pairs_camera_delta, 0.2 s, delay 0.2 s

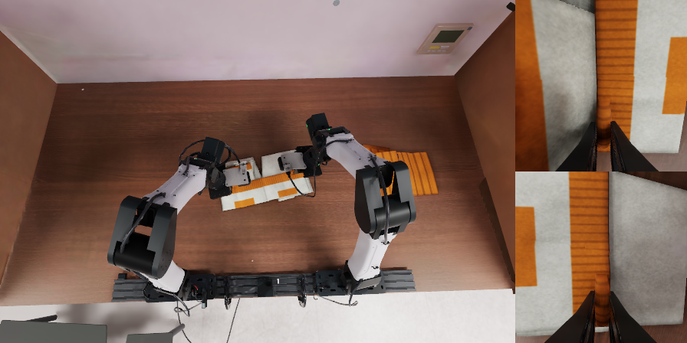R 131 -3 934, -36 35 86, -24 -93 28, 12. L -99 47 911, 25 22 94, 22 94 -27, 12. Camera 901, 1 -36 -93

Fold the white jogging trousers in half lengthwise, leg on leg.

R: position x=+0 y=-39 z=-82 rotation rx=+11.4 ry=-0.6 rz=+4.5 grip=-12 | L: position x=-3 y=-47 z=-79 rotation rx=+12.1 ry=-1.0 rz=+2.1 grip=-12
